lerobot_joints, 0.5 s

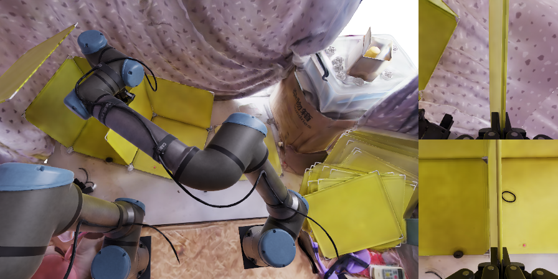R joints -39 -133 -43 -94 92 72, 585 260 360, 0 0 -100, -36 -93 0, 5. L joints -11 -97 -89 -175 13 61, 457 575 568, 93 -36 0, 18 46 87, 5. Camera 64 -7 1098, 41 -8 -91, -9 -99 5
{"right_j1.pos": -38.7, "right_j2.pos": -132.8, "right_j3.pos": -43.1, "right_j4.pos": -94.1, "right_j5.pos": 91.6, "right_j6.pos": 72.2, "right_grip.pos": 5, "left_j1.pos": -10.5, "left_j2.pos": -96.8, "left_j3.pos": -89.1, "left_j4.pos": -175.0, "left_j5.pos": 12.5, "left_j6.pos": 60.7, "left_grip.pos": 5}

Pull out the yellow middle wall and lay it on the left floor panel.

{"right_j1.pos": -37.6, "right_j2.pos": -128.2, "right_j3.pos": -43.8, "right_j4.pos": -94.1, "right_j5.pos": 92.7, "right_j6.pos": 73.4, "right_grip.pos": 0, "left_j1.pos": -10.5, "left_j2.pos": -96.8, "left_j3.pos": -89.1, "left_j4.pos": -175.0, "left_j5.pos": 12.5, "left_j6.pos": 60.7, "left_grip.pos": 0}
